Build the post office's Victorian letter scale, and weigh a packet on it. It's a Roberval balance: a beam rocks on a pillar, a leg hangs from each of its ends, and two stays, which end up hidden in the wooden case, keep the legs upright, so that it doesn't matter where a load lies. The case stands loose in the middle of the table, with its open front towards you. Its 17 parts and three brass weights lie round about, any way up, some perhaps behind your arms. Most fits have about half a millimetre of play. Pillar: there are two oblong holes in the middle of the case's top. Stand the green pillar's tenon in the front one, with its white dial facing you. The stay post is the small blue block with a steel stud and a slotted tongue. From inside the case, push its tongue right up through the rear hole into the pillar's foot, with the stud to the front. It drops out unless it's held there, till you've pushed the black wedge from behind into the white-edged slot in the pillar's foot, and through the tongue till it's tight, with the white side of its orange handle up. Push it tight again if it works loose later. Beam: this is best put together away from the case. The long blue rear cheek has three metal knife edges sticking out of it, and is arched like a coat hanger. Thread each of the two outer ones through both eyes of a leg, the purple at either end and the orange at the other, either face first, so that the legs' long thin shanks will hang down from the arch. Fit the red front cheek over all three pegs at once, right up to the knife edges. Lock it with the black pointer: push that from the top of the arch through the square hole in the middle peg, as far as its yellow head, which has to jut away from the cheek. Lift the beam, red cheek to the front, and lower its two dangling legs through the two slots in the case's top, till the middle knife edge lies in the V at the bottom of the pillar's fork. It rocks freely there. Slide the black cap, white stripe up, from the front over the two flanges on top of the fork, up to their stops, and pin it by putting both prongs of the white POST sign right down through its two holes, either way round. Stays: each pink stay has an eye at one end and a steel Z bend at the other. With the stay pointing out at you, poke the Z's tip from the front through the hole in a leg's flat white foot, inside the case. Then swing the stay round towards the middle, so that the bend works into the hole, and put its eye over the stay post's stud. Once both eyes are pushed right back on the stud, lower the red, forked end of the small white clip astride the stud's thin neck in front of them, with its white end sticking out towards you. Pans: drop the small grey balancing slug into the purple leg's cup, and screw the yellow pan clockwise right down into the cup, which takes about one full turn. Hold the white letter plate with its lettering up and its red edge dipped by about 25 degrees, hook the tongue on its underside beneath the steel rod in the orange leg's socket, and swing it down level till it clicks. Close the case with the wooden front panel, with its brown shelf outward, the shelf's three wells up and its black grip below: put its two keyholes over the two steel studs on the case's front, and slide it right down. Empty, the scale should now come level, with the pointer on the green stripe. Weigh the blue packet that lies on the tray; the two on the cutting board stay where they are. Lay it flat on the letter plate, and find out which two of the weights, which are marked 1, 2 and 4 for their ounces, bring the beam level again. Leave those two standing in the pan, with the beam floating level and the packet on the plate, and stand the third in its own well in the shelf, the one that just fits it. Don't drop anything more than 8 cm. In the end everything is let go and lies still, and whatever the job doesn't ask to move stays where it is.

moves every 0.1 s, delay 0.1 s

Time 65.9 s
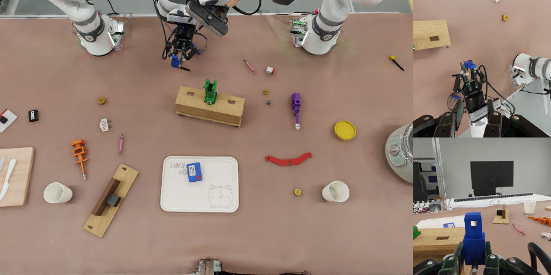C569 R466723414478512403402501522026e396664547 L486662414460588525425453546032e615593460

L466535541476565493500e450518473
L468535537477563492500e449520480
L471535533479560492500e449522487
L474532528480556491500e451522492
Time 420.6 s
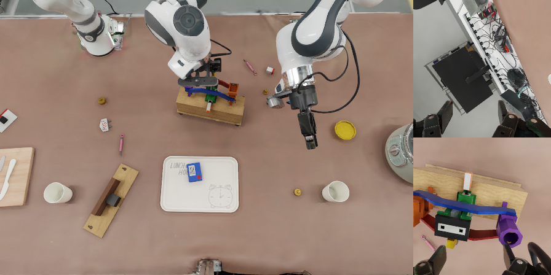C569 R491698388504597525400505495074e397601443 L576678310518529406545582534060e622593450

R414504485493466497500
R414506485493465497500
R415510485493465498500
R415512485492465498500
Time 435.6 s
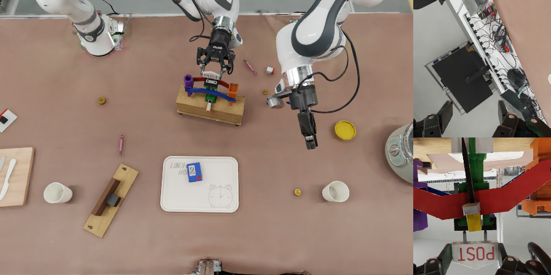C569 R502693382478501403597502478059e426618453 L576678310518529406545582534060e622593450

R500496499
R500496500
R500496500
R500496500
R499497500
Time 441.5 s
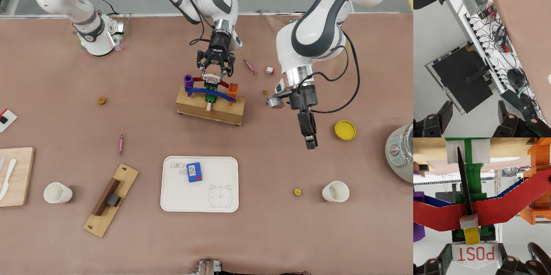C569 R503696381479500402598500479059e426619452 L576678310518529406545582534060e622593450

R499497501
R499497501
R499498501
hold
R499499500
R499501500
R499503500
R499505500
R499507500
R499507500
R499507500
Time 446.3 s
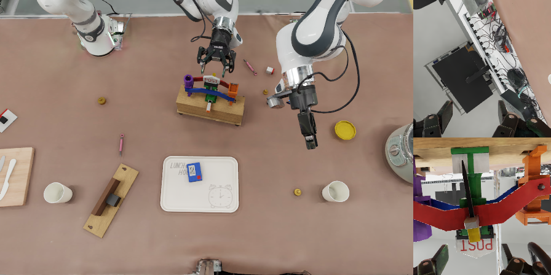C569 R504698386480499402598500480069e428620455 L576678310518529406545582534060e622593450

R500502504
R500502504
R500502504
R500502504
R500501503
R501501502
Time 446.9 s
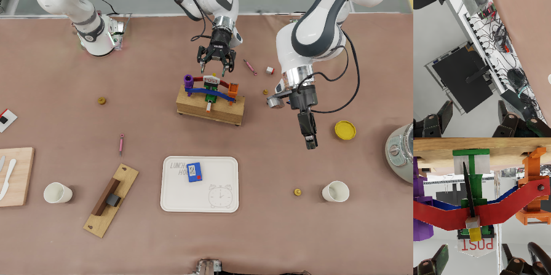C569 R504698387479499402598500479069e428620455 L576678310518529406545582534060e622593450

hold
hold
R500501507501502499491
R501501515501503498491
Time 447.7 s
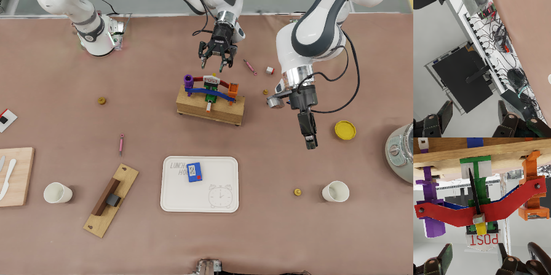C569 R503698393471504404595494471060e430622456 L576678310518529406545582534060e622593450

R494504516504521480500
R494505515505523478500
R496506516505524478500
R498506517505524477500
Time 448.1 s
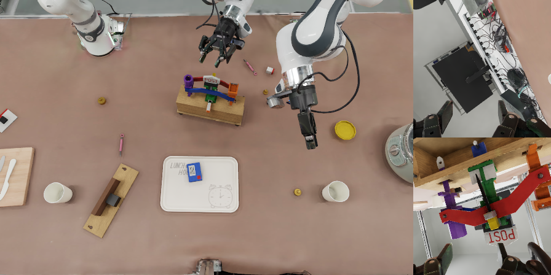C569 R499699399453516413584477450060e433625457 L576678310518529406545582534060e622593450

R500507517505524477500
R502508517505524477500
R505510517505524477500
R507512517505525477500
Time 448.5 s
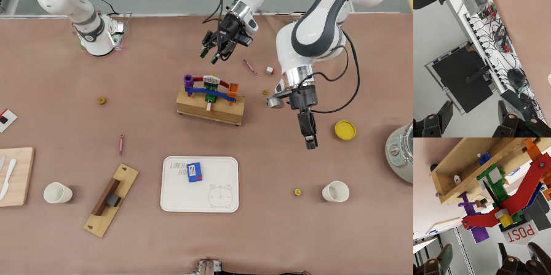C569 R498701405439533428561463430060e435628456 L576678310518529406545582534060e622593450

R510514516505525477500
R512516514505525477500
R515517514505525477500
R518519514505525476500
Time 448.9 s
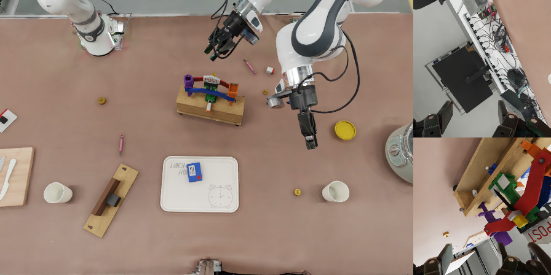C569 R499705412432551447532456416060e437632455 L576678310518529406545582534060e622593450

R524522514506525476500
R528523514506525475500
R532525514506525475500
R534526514505525475500
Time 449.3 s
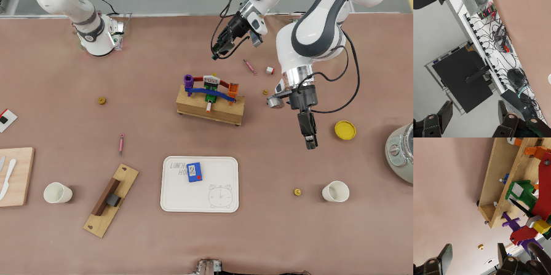C569 R505711418435569468499457410060e437634451 L576678310518529406545582534060e622593450

R537528515505525476500
R539528515505525476500
R542530516505525476500
R544530516505525476500
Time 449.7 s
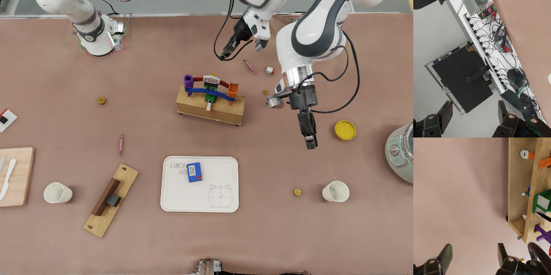C569 R515719424448585487466466412060e437636447 L576678310518529406545582534060e622593450

R544532516505525476500
R544532516505524477500
R541531515505523478500
R539530515504522480500e491497482
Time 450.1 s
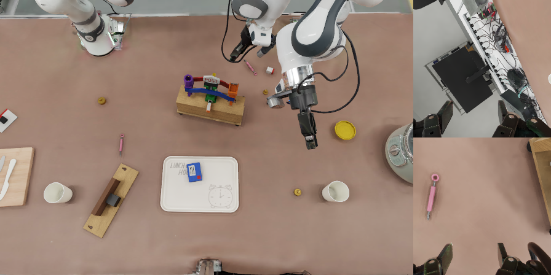C569 R532730430472596504435485426060e435637442 L576678310518529406545582534060e622593450

R535527513504520482500e492498484
R532524513504518483500
R527520509503514486500
R522516508503512488500
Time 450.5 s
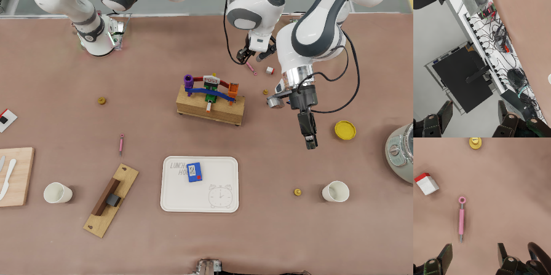C569 R543739434491599511420500440060e435638439 L576678310518529406545582534060e622593450

R516510506502509491500
R512507504502507492500
R506503501501504495500
R502500500501502496500
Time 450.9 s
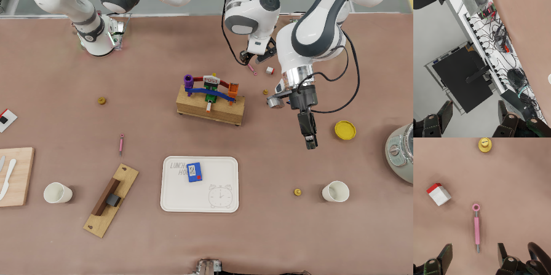C569 R548742436499599513416506446060e435639439 L576678310518529406545582534060e622593450

R500498499
R500498499
R499498498
R499498498
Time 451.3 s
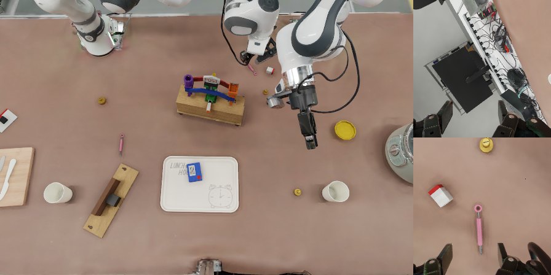C569 R548743436500599513415507448060e435639438 L576678310518529406545582534060e622593450

R499498498
R499498498
R499498499
R499498499
R498498499
R498498498
R498497498
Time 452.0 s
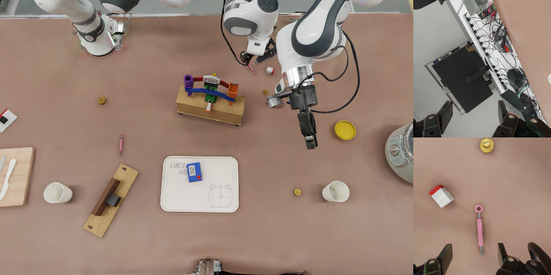C569 R548743436501599514415508448060e434639438 L576678310518529406545582534060e622593450

R497497498
R497497498
R497497499
R497497499
R499505495499499499475
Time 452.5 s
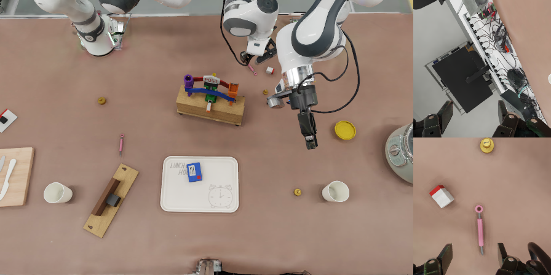C569 R549743436501599514415509448060e434639438 L576678310518529406545582534060e622593450

R501512491499499499475
R503519489499498498476
R505524488499498498490
R505522488499497498500
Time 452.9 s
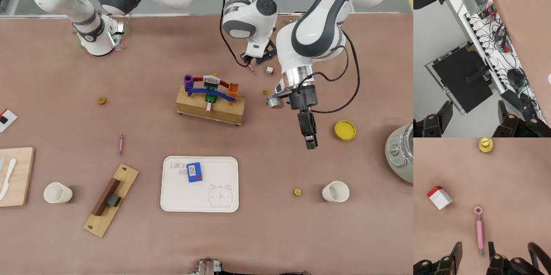C569 R549745436502599515415510449035e434640437 L576678310518529406545582534060e622593450

R505520490498497499500
R505516491497497499500
R506513492497497499500
R506512492497497498500
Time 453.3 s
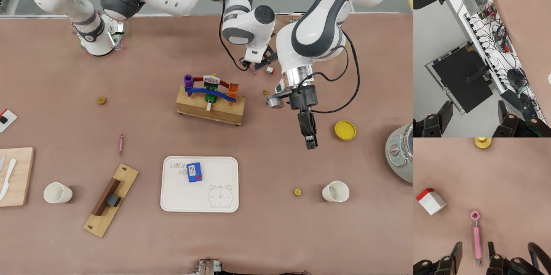C569 R548751435502599517414511449034e435643436 L576678310518529406545582534060e622593450

R506510492496497499500
R506510492496496499500
R505511492496496499500
R506511492496496499500
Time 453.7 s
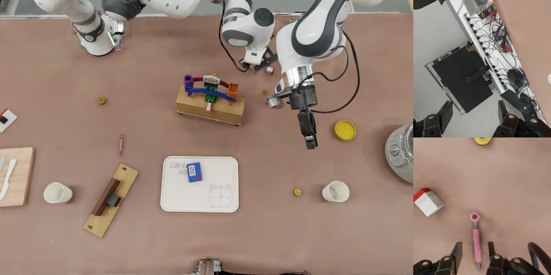C569 R548753436502598517414511450034e436644436 L576678310518529406545582534060e622593450

R506509492495497499500
R506506491495497499500
R506504491495497499500
R506503491495496499500
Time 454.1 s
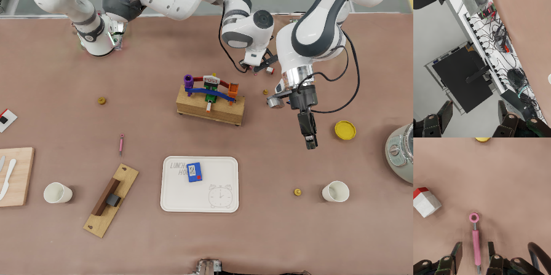C569 R548755436503598518414511450034e436645436 L576678310518529406545582534060e622593450

R506503491495496499500
R506503491495496499500
R506503491495496499500
R506503491495496499500
R505503492496497499500
R504503495497498499500
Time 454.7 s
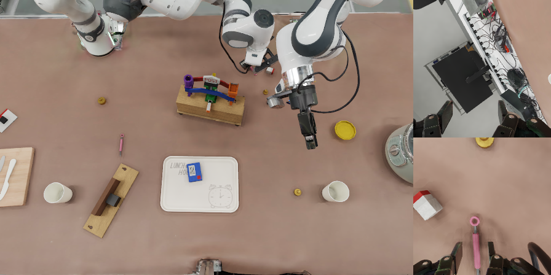C569 R549755435503599515416511447034e436645436 L576678310518529406545582534060e622593450

R502502497
R501501498
R500500498
R500500498
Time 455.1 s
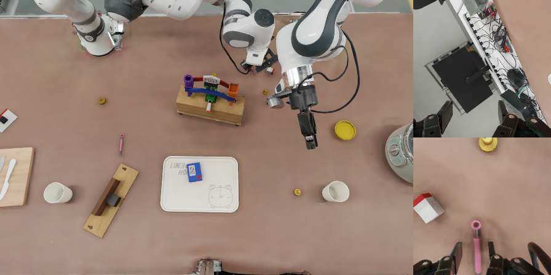C569 R550756434503599514416510446034e437646436 L576678310518529406545582534060e622593450

R500500498
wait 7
R500502500
R500505500
R500506501501500500500
R500507501
R500505501
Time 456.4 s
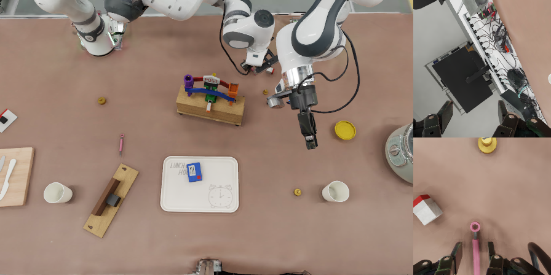C569 R550757434503599514416510446034e437646436 L576678310518529406545582534060e622593450

R500503500
hold
hold
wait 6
R500500501501501499465
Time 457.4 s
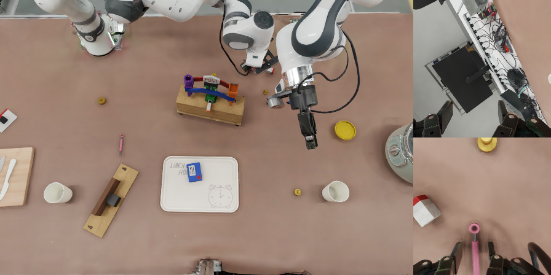C569 R550758434503599514416510446034e437647436 L576678310518529406545582534060e622593450

R500500501501501499465
R500500501501500500466
R498501501501500500481
R498501501501500500492
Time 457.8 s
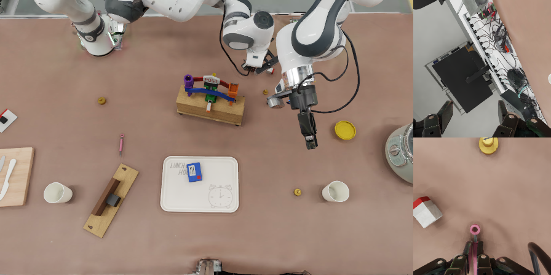C569 R551758433504599514416511446008e437647436 L576678310518529406545582534060e622593450

R497501502501500500492
R497501502501500500492
R497501502
R497501502
R497501502
R497501502
R497501501
R497501502
R497501502
R497501502
R497501502
R497501502
R497501502
R497501502
R497501502
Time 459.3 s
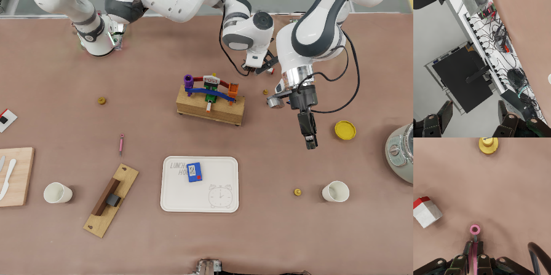C569 R550758434505599514416512446008e437647436 L576678310518529406545582534060e622593450

R497501502
R497501502
R497501502
R497501502
R497495502
R497490502
R497483501
R496477501499499501492
R492474498495496501492
R487473496490493501492
R480475492484489502492
R475477488479485502492
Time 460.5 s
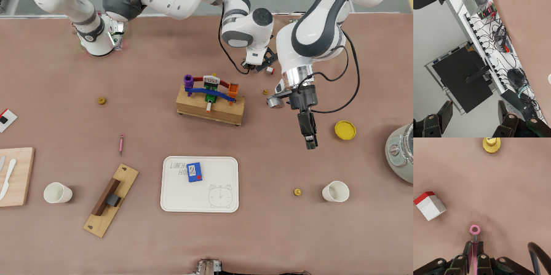C569 R549755434504599512419510442008e436644436 L576678310518529406545582534060e622593450

R472479485475482501492
R470480482472481500492
R468479481470480500492
R467478481470480500492
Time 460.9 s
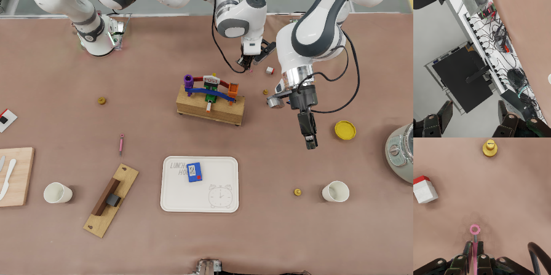C569 R542753432503600492431496427008e433635440 L576678310518529406545582534060e622593450

R467476481470481500492
R469474481470482499492
R470473481470482498492
R471472481471482498492
